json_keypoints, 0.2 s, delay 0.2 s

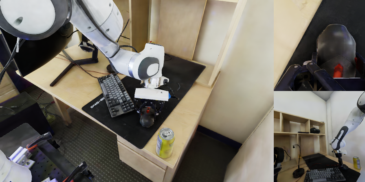R 535 -209 28, -25 -11 -96, -46 89 2, 67. Camera 88 -469 629, 62 45 -64, 58 -81 0
{"arm": {"points": [565.3, -195.8, 143.5, 554.9, -247.3, 27.1, 514.7, -169.7, 29.2]}}

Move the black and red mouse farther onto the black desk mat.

{"arm": {"points": [569.0, -197.6, 129.8, 556.0, -240.6, 14.0, 525.8, -183.6, 14.2]}}
